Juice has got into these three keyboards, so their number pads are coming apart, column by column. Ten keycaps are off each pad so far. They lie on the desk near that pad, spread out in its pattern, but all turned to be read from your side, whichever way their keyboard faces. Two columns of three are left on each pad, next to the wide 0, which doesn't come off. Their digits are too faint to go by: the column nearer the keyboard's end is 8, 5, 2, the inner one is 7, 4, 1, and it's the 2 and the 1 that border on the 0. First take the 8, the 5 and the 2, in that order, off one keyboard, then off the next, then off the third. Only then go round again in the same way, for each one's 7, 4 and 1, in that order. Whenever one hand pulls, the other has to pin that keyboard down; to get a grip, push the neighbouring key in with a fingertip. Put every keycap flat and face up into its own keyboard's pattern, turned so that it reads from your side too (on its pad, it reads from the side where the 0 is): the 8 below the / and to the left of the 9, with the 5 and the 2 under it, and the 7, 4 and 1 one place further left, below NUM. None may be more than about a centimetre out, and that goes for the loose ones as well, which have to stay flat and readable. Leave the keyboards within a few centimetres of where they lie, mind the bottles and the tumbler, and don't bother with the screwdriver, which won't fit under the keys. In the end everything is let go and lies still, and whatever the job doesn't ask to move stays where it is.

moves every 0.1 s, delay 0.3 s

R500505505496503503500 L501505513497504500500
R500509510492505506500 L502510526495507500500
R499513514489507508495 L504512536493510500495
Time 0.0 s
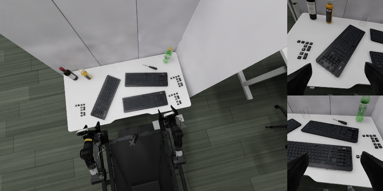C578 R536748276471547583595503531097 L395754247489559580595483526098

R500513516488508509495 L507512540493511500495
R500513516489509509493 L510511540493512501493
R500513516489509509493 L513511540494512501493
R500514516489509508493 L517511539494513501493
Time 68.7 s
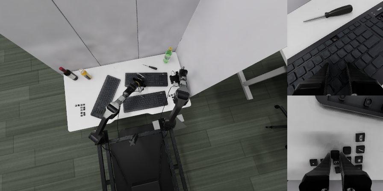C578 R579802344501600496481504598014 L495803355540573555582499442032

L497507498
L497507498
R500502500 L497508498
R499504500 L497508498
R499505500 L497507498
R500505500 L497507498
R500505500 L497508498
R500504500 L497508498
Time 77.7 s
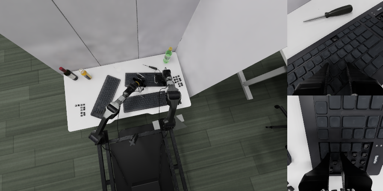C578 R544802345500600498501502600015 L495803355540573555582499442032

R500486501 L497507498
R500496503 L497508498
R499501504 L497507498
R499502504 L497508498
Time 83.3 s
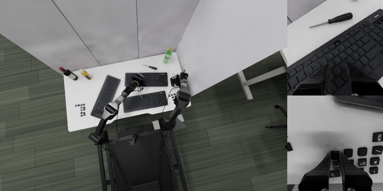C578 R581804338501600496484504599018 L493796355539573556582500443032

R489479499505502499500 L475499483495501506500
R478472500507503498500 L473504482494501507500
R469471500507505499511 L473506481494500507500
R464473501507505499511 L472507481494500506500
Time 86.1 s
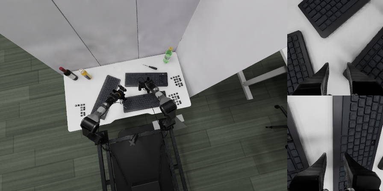C578 R501790331490597521500479598030 L446788315516593534580508441032

R452494501503505509500 L472508476494499504500
R452494501503505509500 L473507476494499504500
R452494501502505510500 L473508476493499504500
R452494501502505510500 L473508476493499504500
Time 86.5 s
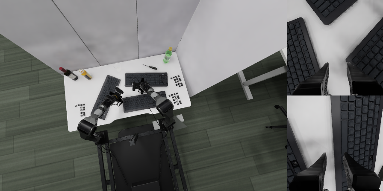C578 R489791330485596524505477597030 L439788310513594532580509441032

R451494500502506511500 L473508476493498504500
R451493499502506511500 L473508475493498503500
R450493499502506511500 L474507475494498503500
R450493499501506512500 L474508474494498503500
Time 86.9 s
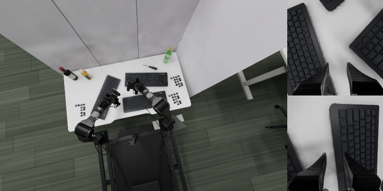C578 R475791330479594526512476596030 L432788304510595529581509441032

R450493499501507512500 L475508474493497503500
R451493499500507512500 L474508474493497503500
R451493498500507513500 L474508474493496503500
R451493498500507513500 L474508474493496502500
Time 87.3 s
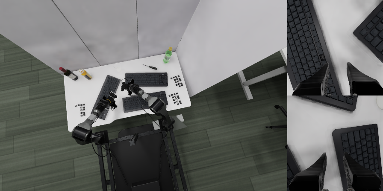C578 R459791329471591529521477595030 L423788298507596526582509444032

R450493498499507513500 L475508474493496502500
R450492497499507513500 L475508474493496502500
R450492497498507513500 L476508473493495502500
R450493496497507513500 L476508473493495502500
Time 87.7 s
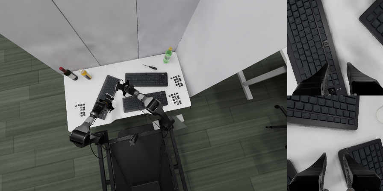C578 R447792329465589530529479593030 L417788293504597523584509447032

R451494496497507514500 L476509473493494501500
R451495495497507514500 L476509473493494501500
R454497496496507513500 L477509473493494501500
R456498496496507512500 L478510473492494501500
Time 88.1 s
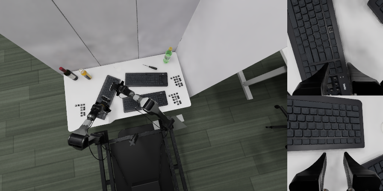C578 R430792328457584532539486591030 L408789286501598520587509452032

R462500496496506511500 L480511474492494500500
R469502495496506509500 L481511475492494500500
R475503496496505508500 L484512477491494500500
R477502496497504507500 L487513479490495500500
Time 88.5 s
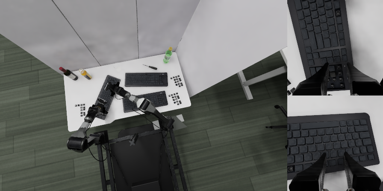C578 R418795328450581532547493588030 L401790280498599517590509458032

R483501497498503505500 L489514481490495499500
R487501497499502504500 L491515480490496499500
R491501497 L492515481490496499500
R492500498499500502500 L493515481490497499500
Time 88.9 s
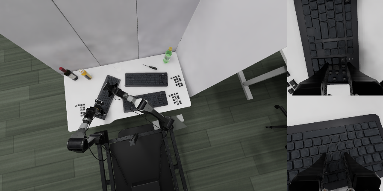C578 R413799328449580532551498586030 L397792278497599514592508462032

R493502498 L496512483491498499500
R494505497 L498510485493499499500
R496506496499500500500 L500508487494499499500
R497507496 L500508487494499499500
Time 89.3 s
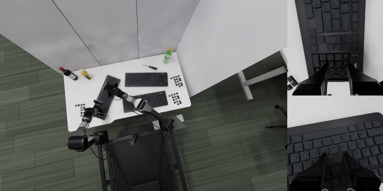C578 R411800328448579532552500585030 L394794276497600509594506466032

R497509495 L500508488494499499500
R498511495498500499500 L500508488494499499500
R498511495 L501509490495500499500
R499512494 L501509493497500499500
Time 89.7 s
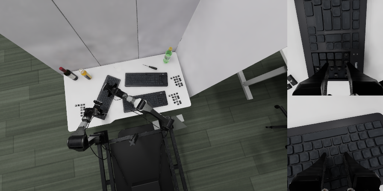C578 R411801328448579532552500585030 L393795275497600507594506466032

R499513494 L500510497
R500514494498500498500 L500509499
R500514494498500498500 L500506502
R499514494 L500502503
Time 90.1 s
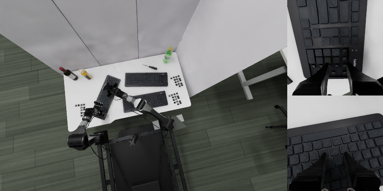C578 R411801328448579532552500585030 L394798271498600501594503466032

R499514494498500498500 L500501503
R500514494498500498500 L500501503
R500513494498499498500 L500501503
R500513494 L500500503
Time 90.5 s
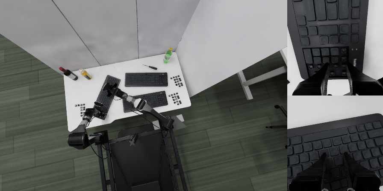C578 R411801328448579532552500585030 L394799271498600501594502466032

R500512494
R500513494
R500513494
R500513494
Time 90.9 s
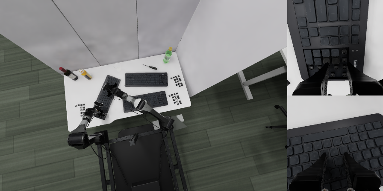C578 R411801328448579532552500585030 L394799271498600502594503466032

R500512494
R500513494
R501513494
R500512494
R500513494 L499502501
R500513494 L498504501500498500500
R500512494 L498505501
R500513494 L499506500
R500513494 L500506500
R500513494 L500507499
R500513494 L500507498
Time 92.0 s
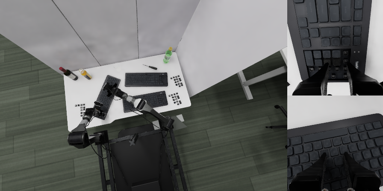C578 R411801328448579532552500585030 L393800272498600502594503467032

R500513494 L500507498
R500513494 L500506497
R500513494 L500506496
R500513494 L500506495
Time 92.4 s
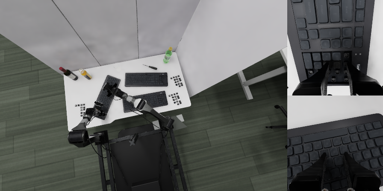C578 R411801328448579532552500585030 L393802272498600502594503467032

R500512494 L500506495
R501513494 L500506495
R500513494 L500505495
R500513494 L500505495
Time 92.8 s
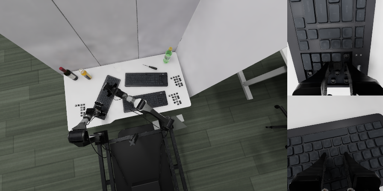C578 R411801328448579532552500585030 L393803272498600503594503467032

R500512494 L500505495
R500513494 L500505495499499500495
R500513494 L500505495499499500495
R500512494 L500505495499499500493
R500513494 L499505496499500501493
R500513494 L499505496499500501493
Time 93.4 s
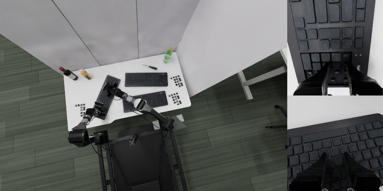C578 R411801328448579532552500585030 L393803272498600503594502467030

R500513494 L499505496499500501493
R500513494 L498506496499500501493
R500513494 L499506495499500501493
R500512494 L500506495498500500493
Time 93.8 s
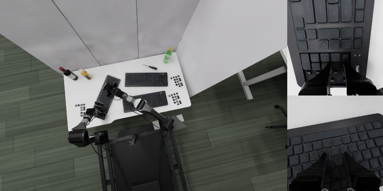C578 R411801328448579532552500585030 L394803272499600503595502468020

R500513494 L500506494498500500494
R500512494 L500505494498500500495
R500513494 L501504494498500500495
R500513494 L501504494498500500495
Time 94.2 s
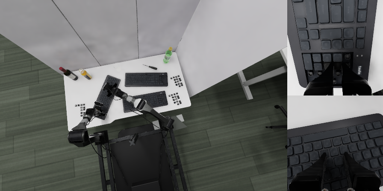C578 R411801328448579532552500585030 L393803273498600504595503468014

R500512494 L499497497500500500506
R500513494 L497490499503500501500
R500512494 L498487499504500501500
R500513494 L499484498505500501500
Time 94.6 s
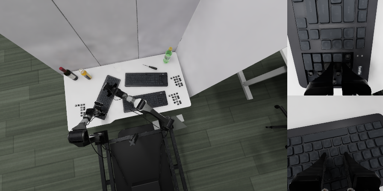C578 R411801328448579532552500585030 L393803273498600504595503468013

R501513494 L499487499504500501500
R501513494 L499491500
R501513494 L499495498
R501513494 L499496497
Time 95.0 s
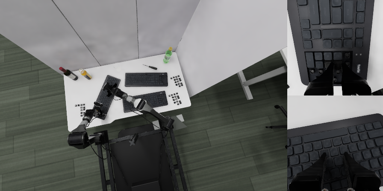C578 R411801328448579532552500585030 L393800273497599510595506468013

R501513494 L499496497
R501513494 L499497497
R501513494 L500498498
R501512494 L500498499
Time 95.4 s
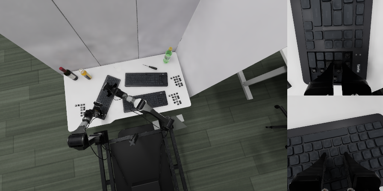C578 R411801328448579532552500585030 L393799273497599510595506468013

R501513494
R501513494
R501513494
R501513494
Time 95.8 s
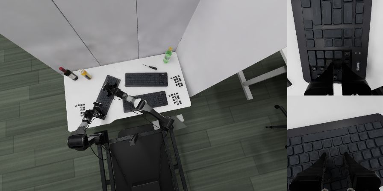C578 R411801328448579532552500585030 L393799273497599510595506468013

R501513494
R501513494 L500490501506500500500
R501513494 L500481501511500501500
R501513494 L500485500509477498500
R501513494 L500494498506454493500
R501513494 L500500498504438488500
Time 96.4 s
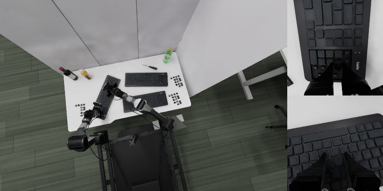C578 R411801328448579532552500585030 L392797273497599513595507469013

R500513494 L501501498504432487500
R501513494 L491501501501446491500
R501513494 L480500504498461494500
R501513494 L472500507497472497500
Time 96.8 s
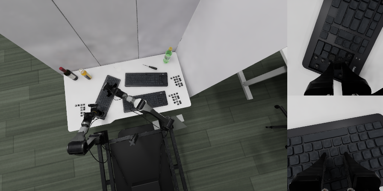C578 R411801328448579532552500585030 L392794271495598518598501519013

R501513494 L470500508496475497500
R501513494 L470501508496475496500
R501513494 L469501509497475496500
R501513494 L468501509497476496500
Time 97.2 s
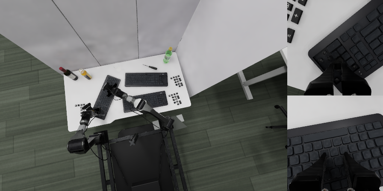C578 R411801328448579532552500585030 L386794272492599515580497561013

R501513494 L467501509497476497500
R501513494 L465501509497475497500
R501513494 L464501509498475497500
R501513494 L462502509498475496500
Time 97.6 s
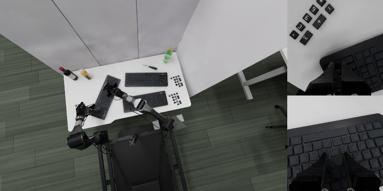C578 R411801328448579532552500585030 L375794274492599509560497580013

R501513494 L462502510498476496500
R501513494 L462503510499476497500
R501513494 L462503510499477497500
R501513494 L463505510499478497500
